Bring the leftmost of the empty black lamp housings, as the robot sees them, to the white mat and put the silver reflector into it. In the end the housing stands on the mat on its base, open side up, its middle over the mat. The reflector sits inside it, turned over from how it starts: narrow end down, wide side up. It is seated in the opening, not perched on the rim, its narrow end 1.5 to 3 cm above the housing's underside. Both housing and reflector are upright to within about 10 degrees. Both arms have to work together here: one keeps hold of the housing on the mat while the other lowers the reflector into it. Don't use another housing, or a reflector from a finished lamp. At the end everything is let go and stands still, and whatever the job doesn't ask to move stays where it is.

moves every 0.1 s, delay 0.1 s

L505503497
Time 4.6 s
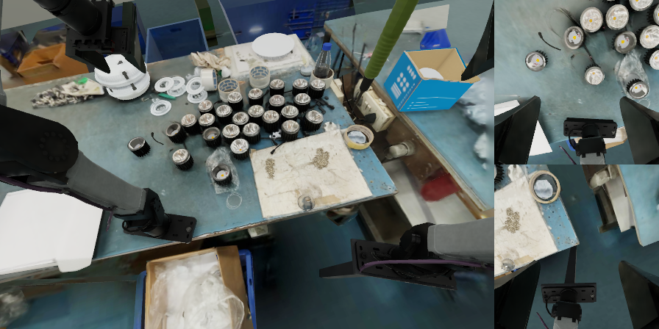C559 R606565327509587549598502479087 L425563357499586550599507489087

L510506494499500500500
L522512488497499500500
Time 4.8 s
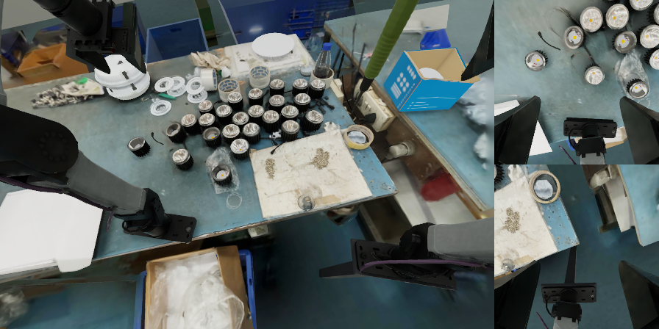C559 R606565327509587549598502479087 L426564357500587549599507488087

L532513482497498500500
L543517473497496500500
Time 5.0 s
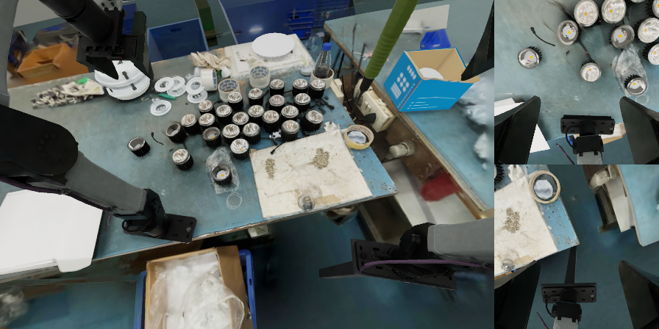C559 R606565327509587549598502479087 L430568356500589545599507486087

L550522468496493500500
L556527464495491500495
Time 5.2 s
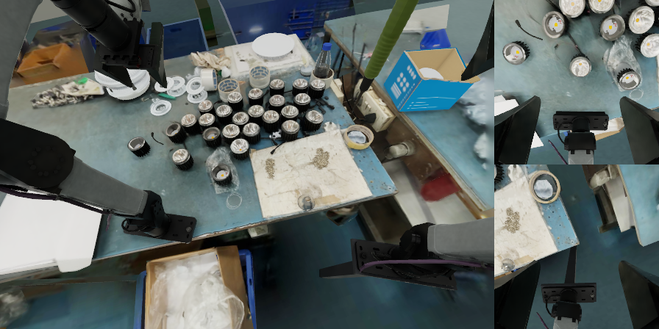C559 R606565327509587549598502479087 L438572351501591542598507484087

L559530464495489500495
L559532465494487500495
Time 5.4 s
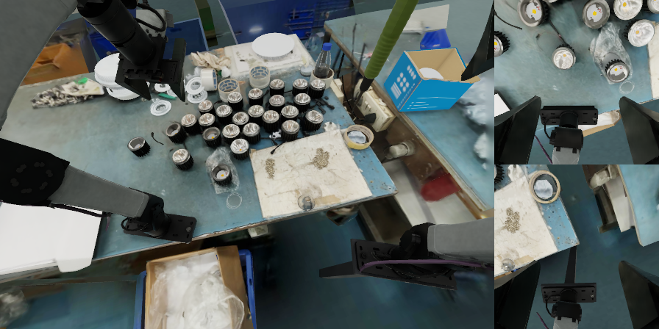C559 R606565327509587549598502479087 L449577344500593537598507482084

L559533465494486500500
L560534467494485500500
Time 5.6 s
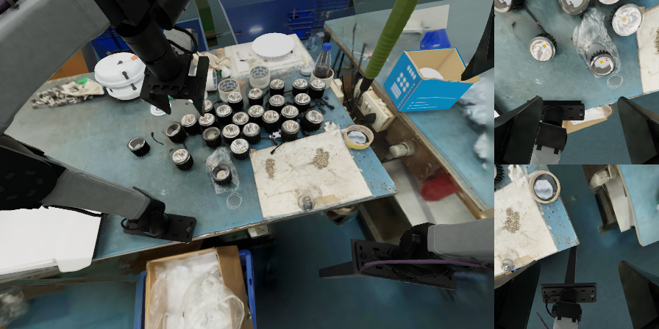C559 R606565327509587549598502479087 L459582337499595532598507483082

L562538467493486500500
L563541468491486501495
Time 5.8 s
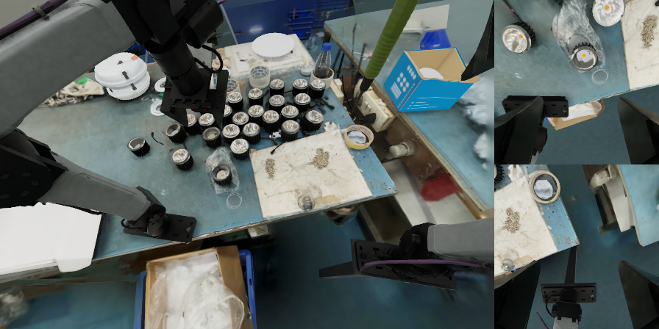C559 R606565327509587549598502479087 L470588331498596529599506485081

L563541467491486501495
L565540466491487500495
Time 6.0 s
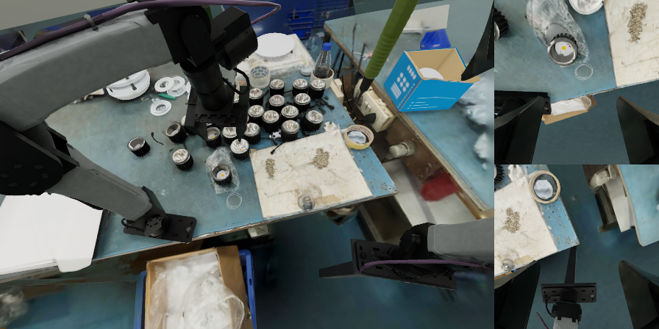C559 R606565327509587549598502479087 L480594325496597524599507487078

L566540464491488500500
L568538462490489499500
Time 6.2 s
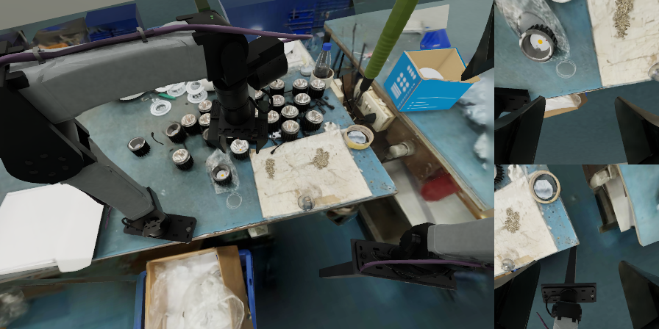C559 R606565327509587549598502479087 L491602320493598520599509491076

L571535461489489498500
L570533463489490497495
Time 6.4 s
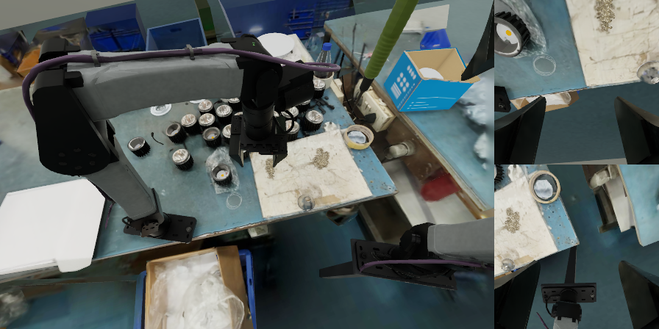C559 R606565327509587549598502479087 L501609315491598516599510493075

L566532464489491497495
L556532468490492498500
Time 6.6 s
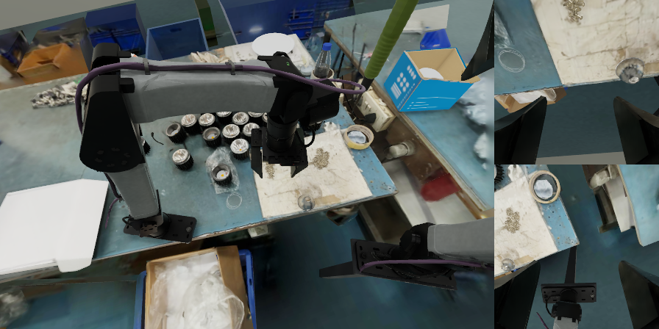C559 R606565327509587549598502479087 L512615310492599511600508496072

L549531472491493499500
L537525478493495499500
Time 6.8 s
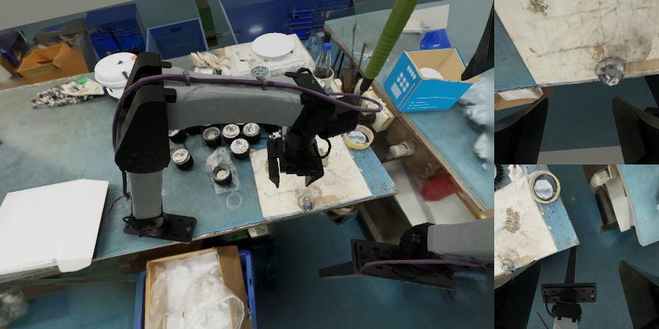C559 R606565327509587549598502479087 L521621305493599508600507498071

L529521483494496500500
L518514487495497500500
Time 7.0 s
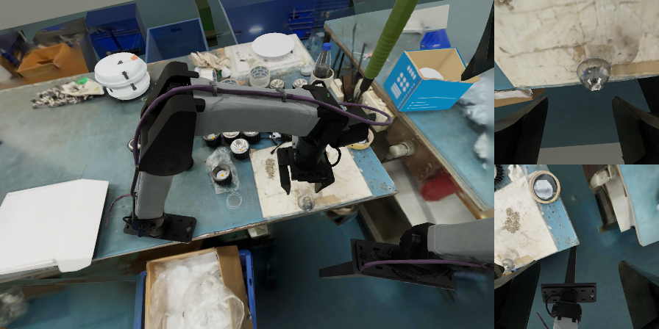C559 R606565327509587549598502479087 L527626303493600505600507500071

L513510490496498501500
L506506491497498501500
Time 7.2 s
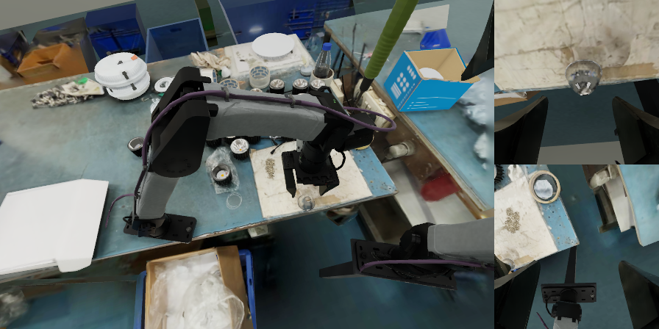C559 R606565327509587549598502479087 L530628302494600505600506501071

L504503491497499502500
L501502491497499502500
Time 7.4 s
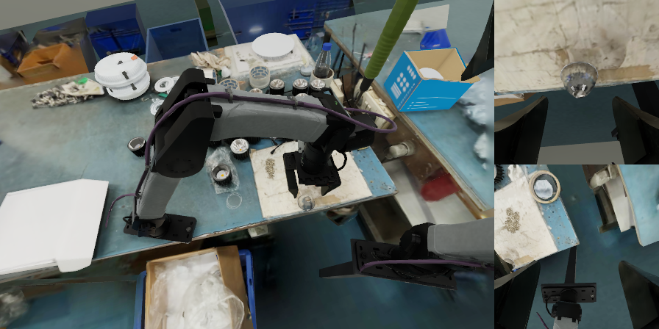C559 R606565327509587549598502479087 L531629302495600505600505502071

L500502491497500502500
L498502492497500503500
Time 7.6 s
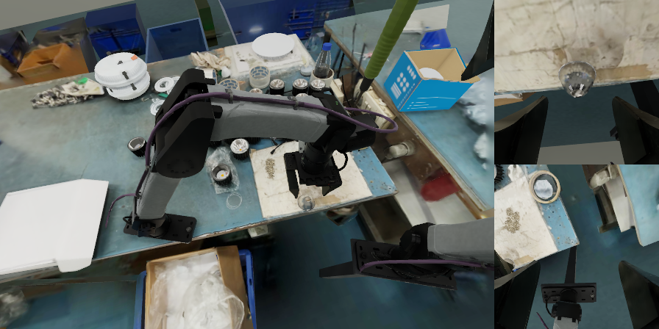C559 R606565327509587549598502479087 L532629302495600505600505502071

L498502492496500503500
L498502492497500503500
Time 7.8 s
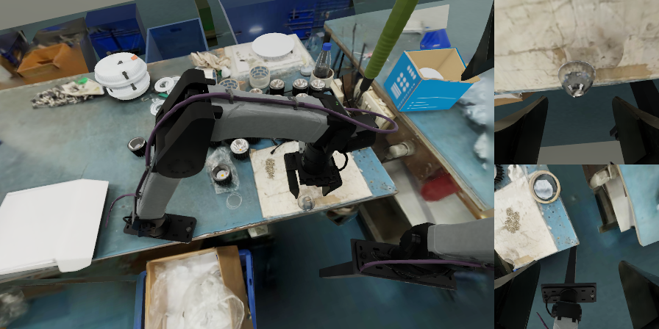C559 R606565327509587549598502479087 L532629302496600504600504502071

L495501494497500503500
L494500496498500503500
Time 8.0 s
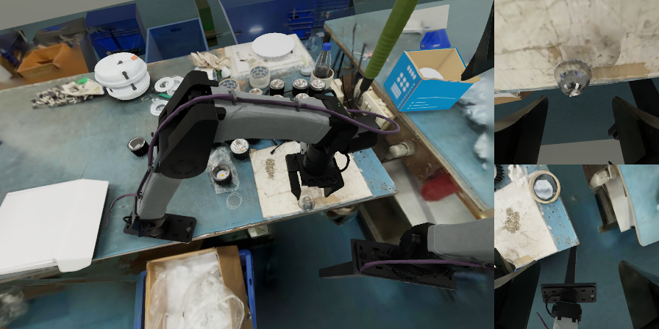C559 R606565327509587549598502479087 L533629301496600503600504502071

L494499498499500503500
L495500499
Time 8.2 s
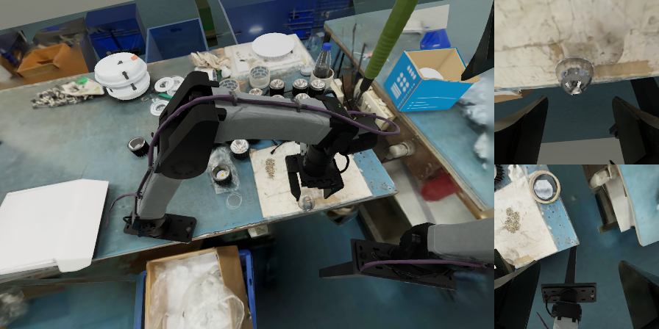C559 R606565327509587549598502479087 L533629300495600502600505502071

L497500500
hold
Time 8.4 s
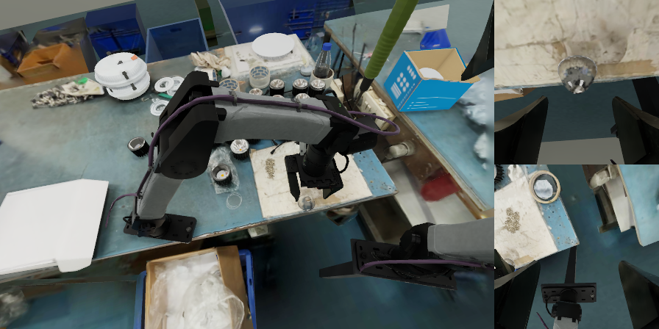C559 R606565327509587549598502479087 L532629300494600502600506502071

hold
hold
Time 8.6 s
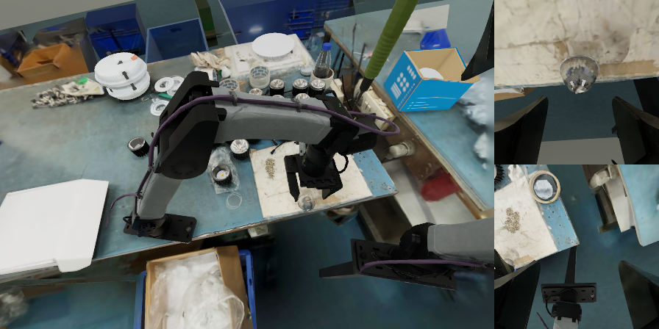C559 R606565327509587549598502479087 L532629300493600501600507502071

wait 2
L501504502
L500507503
L500516504
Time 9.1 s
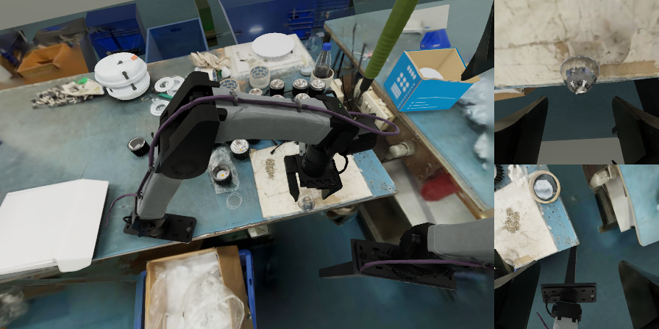C559 R606565327509587549598502479087 L531629300492600501600508502071

L500524506
L500529506
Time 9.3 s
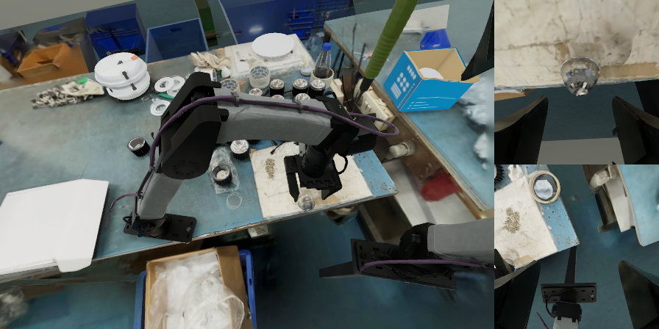C559 R606565327509587549598502479087 L531631300492600501600508502071

L501531507
L504523506
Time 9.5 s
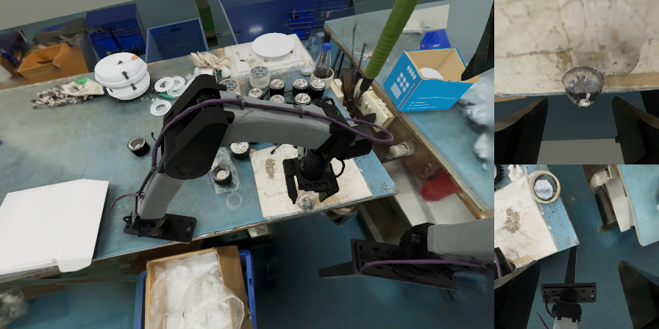C559 R606565327509587549598502479087 L530635300490600501600510502071

L505516506501500497500
L504510506501500496494
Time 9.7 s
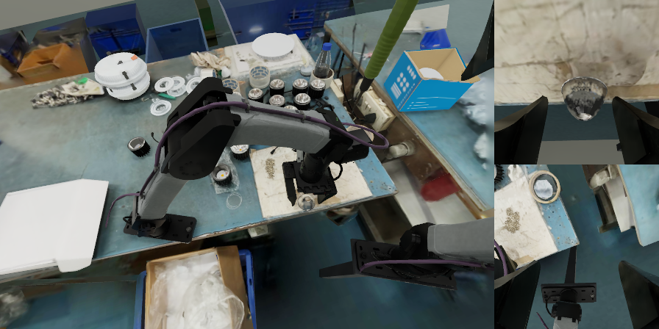C559 R606565327509587549598502479087 L531638300490600501599510502071

L502508506501500497494
L501507505
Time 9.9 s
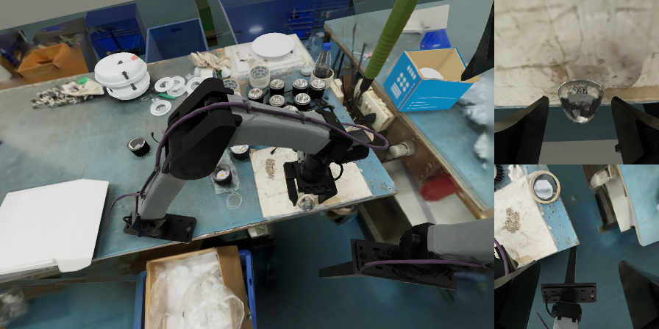C559 R606565327509587549598502479087 L531638300491600501600509502067

L502505505
L502504505
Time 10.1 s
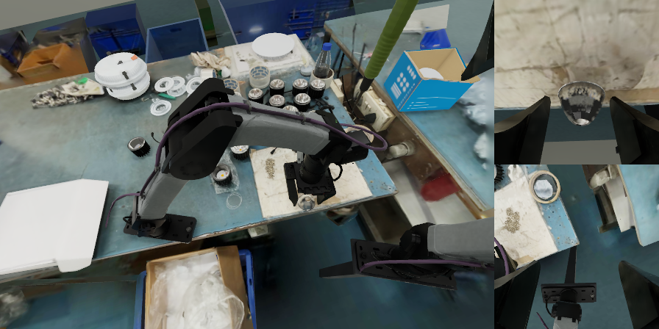C559 R606565327509587549598502479087 L531639300491600501600509502065

L502504505
L501504504501500498476
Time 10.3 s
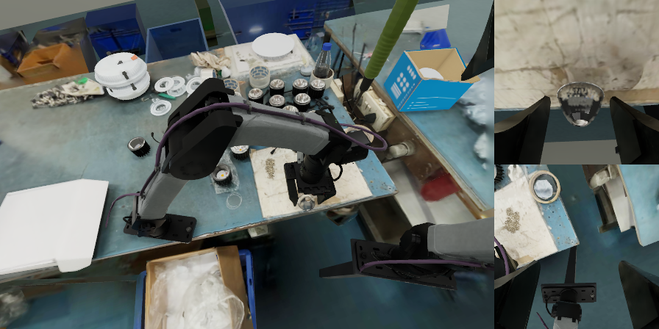C559 R606565327509587549598502479087 L531639300492600501600508502065

L500503504500500499477
L497502503500500500486
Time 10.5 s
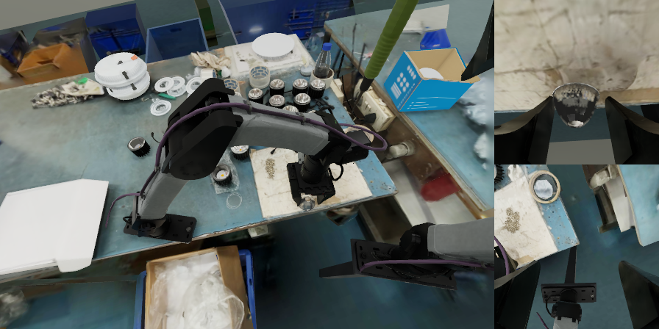C559 R606565327509587549598502479087 L533639300494600501600506502051

L494502502500500502495
L494502502501501502495
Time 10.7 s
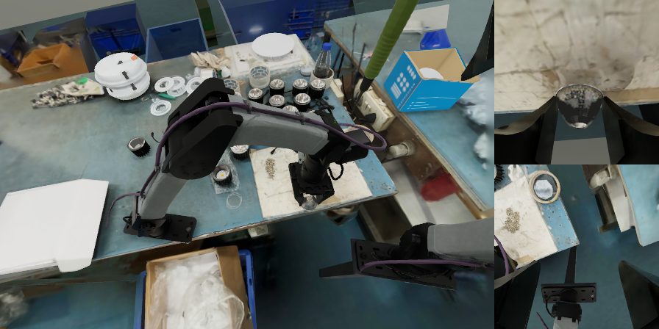C559 R606565327509587549598502479087 L533639300495600500600505502047

L494502502501501502495
L494499502502501502505
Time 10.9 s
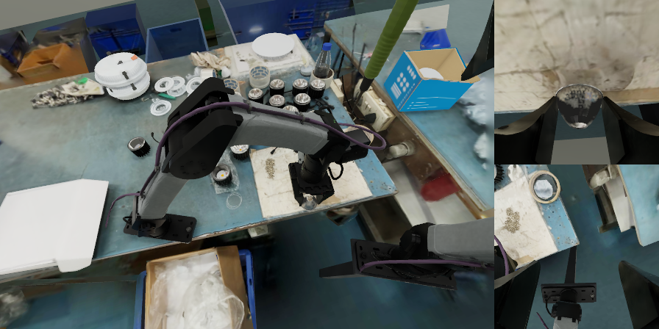C559 R606565327509587549598502479087 L533639300495600500600505502047

L494496502
L492489503504504499500
L490482503506506497500
R494502502501499503500 L488472503510512491500
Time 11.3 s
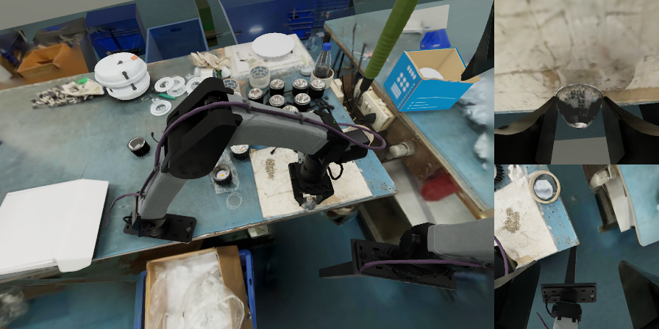C559 R606565327509587549598502479087 L532639300495600500600505501047

R488503503502497505500 L491462505514516485500
R474507507505494512490 L494452507518521477500
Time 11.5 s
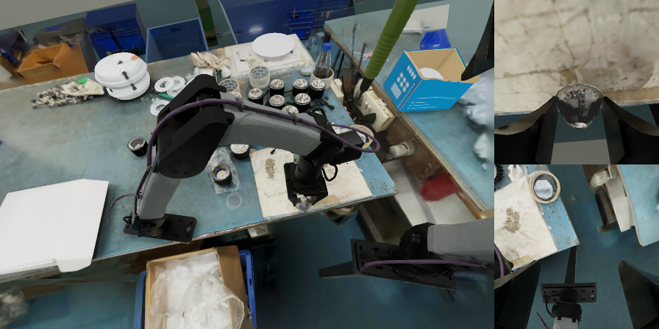C559 R606565327509587549598502479087 L527639300495600502600505497047

R461508510507491518490 L501444508522526470500
R441509512511487526487 L504444507525529466500
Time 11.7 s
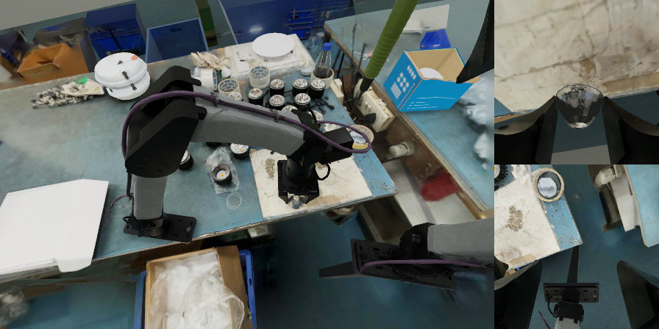C559 R604568328504588548598506480081 L522634300503600508599498488047

R426506513514484532492 L507445507526531464500
R414506510514482538500 L509447508527532463500
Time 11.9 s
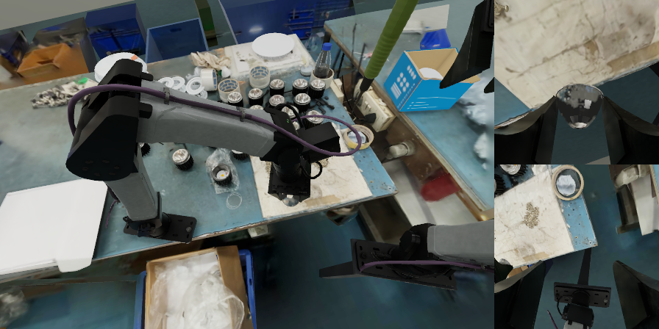C559 R596572329491586550597518486073 L518629300517597516596487474047

R409504509514481542500 L511445509527532462500
R406502503511481545500 L512442508528532461500
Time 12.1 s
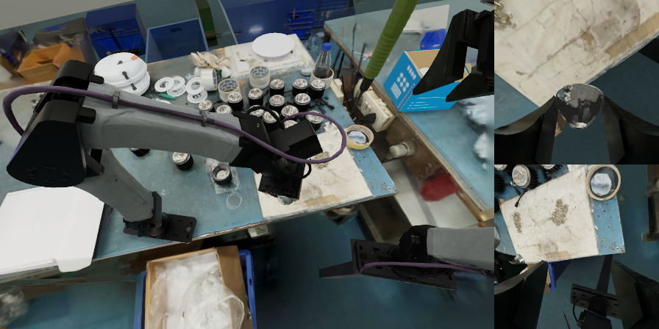C559 R584577330473581551594534495070 L515625300533592521588478458047

R406500497508480546500 L512439508528532461500
R407497487504480547500 L512436506527533460500
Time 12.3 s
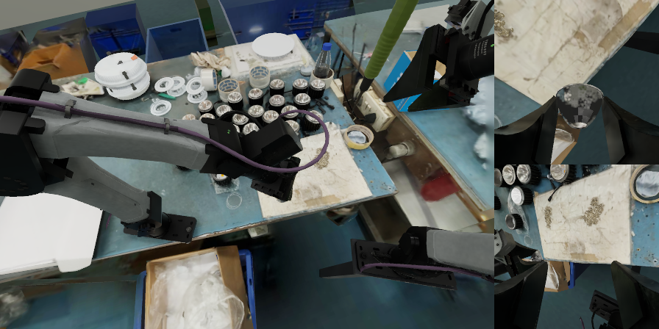C559 R570581330453573549585553504070 L512621301549584524577472442047

R409494480501480547500 L511434505526533460500
R413493470496481547500 L509432503526534459500
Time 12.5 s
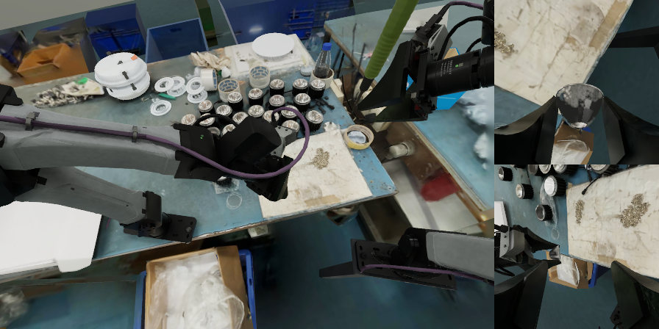C559 R555586328434562543571569510070 L510617302564573524563468429047

R417490463493481546500 L507430500526535459500
R425487458490481544500 L505429497527536458500
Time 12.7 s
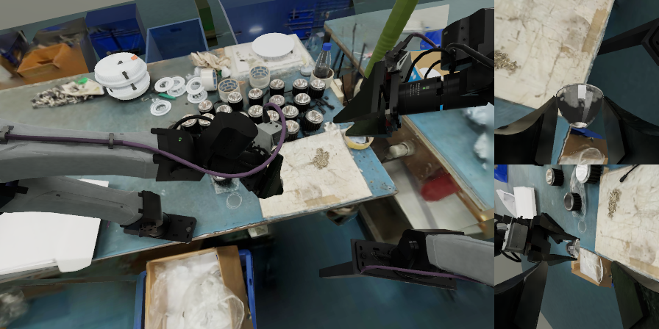C559 R541590322420549534555583511070 L508612304577561520548467418047

R431484455488481542500 L503428494528537458500
R444480460489484537500 L501429490528537459500
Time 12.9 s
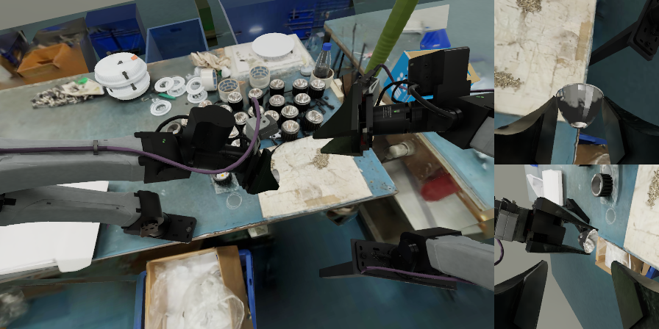C559 R528593315409535523537593506070 L506608305587547514531469410047

R453477462491485533500 L498428488529537460500
R465476468494488527500 L497432486527534463500
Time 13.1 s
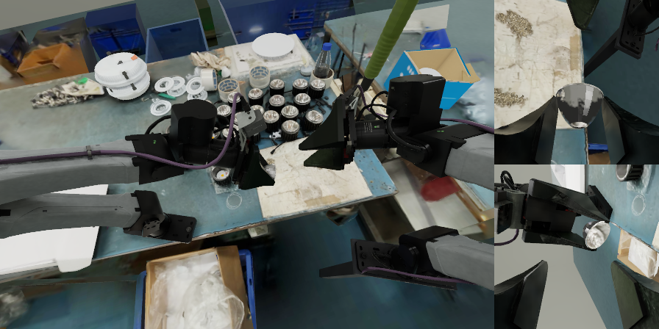C559 R520594309404522516523597501070 L505603306594533505514473405047

R473479472495489522500 L496437485525531466500
R485478482498493516500 L496446484522526472500
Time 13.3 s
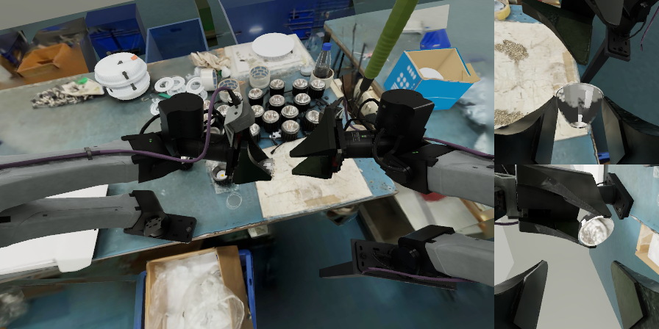C559 R513594304401512509512599496070 L505597307598520495499480402047

R494476493502497511500 L496454485519521476500
R499481497504499507500 L498464487515515482500
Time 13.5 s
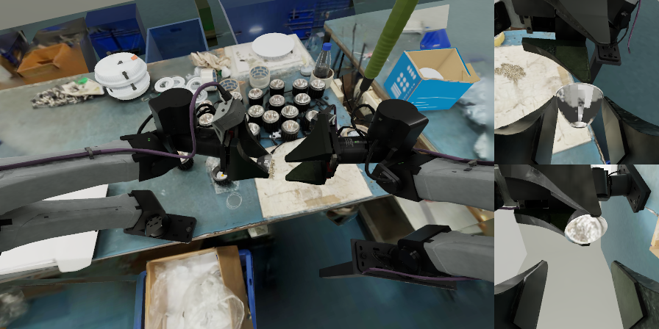C559 R511591301400506506505600494070 L504592306598510486487487402047

R499489496502498504500 L499473490512511487500
R500494496501498503500 L500477493509507490500
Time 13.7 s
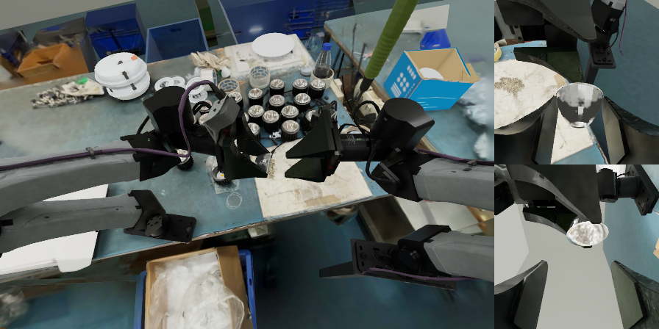C559 R511589301400503506502600495070 L504590305598505480481492402047

R500496496 L501480496508505492500
R500498496 L501481497507503492500
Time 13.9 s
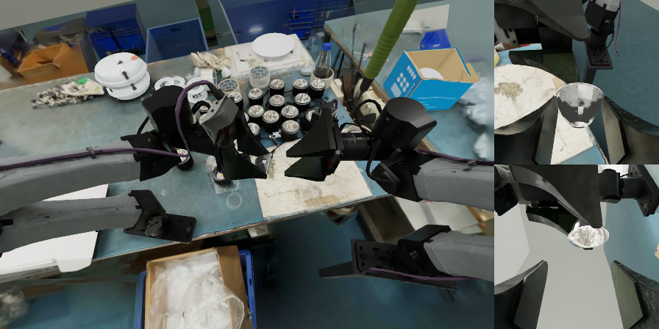C559 R511588302400501506501600496070 L504589304597504478478493403047

R500501496 L501482498507503493500
R500502496 L501483499506502494500
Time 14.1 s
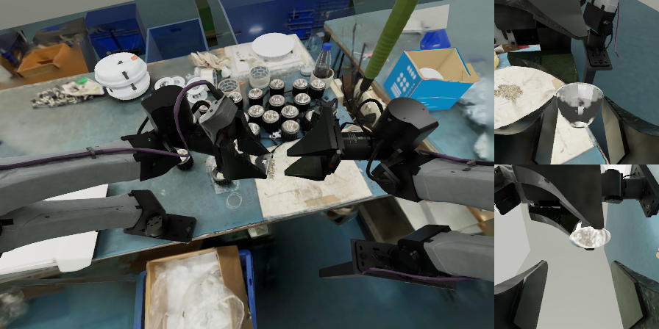C559 R511587301400500506500600497070 L504588304597503477477495403047

R499502497 L500487499505502495500
R500502498 L500488500504501496500
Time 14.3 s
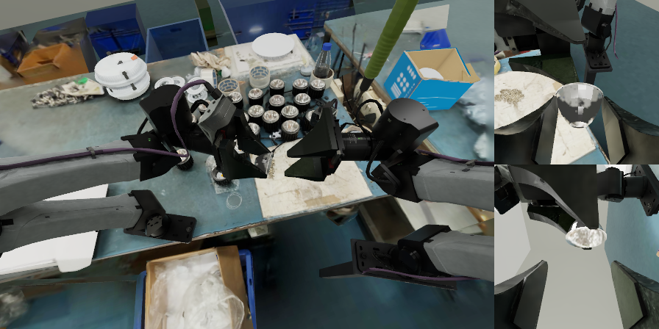C559 R511587301400500505500600496070 L504587303597501476476497403047

L500490501503500497500
L501492501
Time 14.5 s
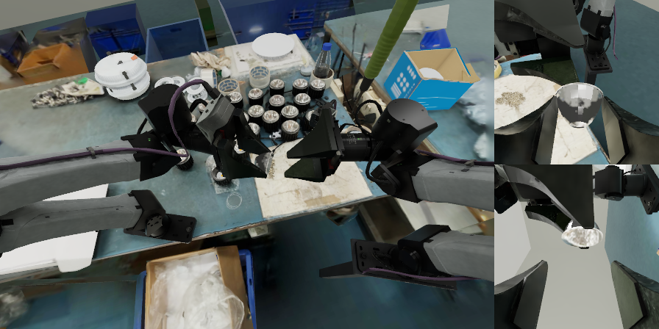C559 R510587300400500505500600496070 L504586303597500475475499403047

L501493501
L501496501
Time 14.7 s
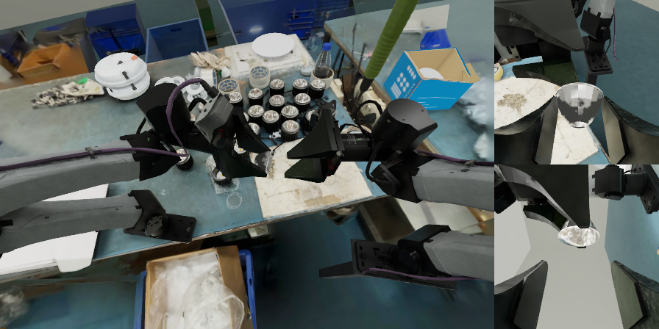C559 R511587300400500504500600496070 L504585303597499475475501403047

hold
hold
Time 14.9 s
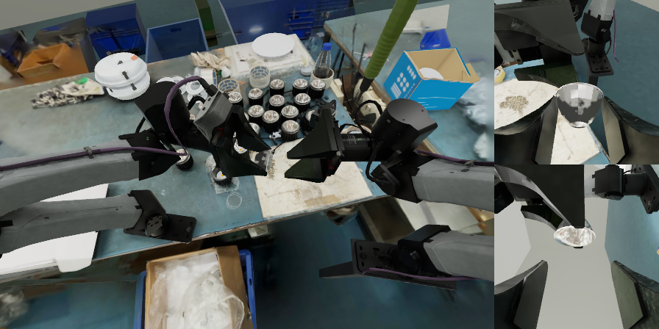C559 R511587300400500504500600496070 L504584303597499475475502403047

hold
R498499501
R495499502
R490497503501498499500
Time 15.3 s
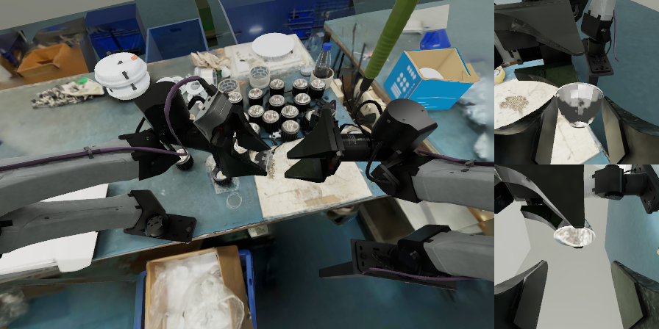C559 R510587300400500504500600496070 L504584303597499475475502403047

R485495506501497499500
R481492509502497500500
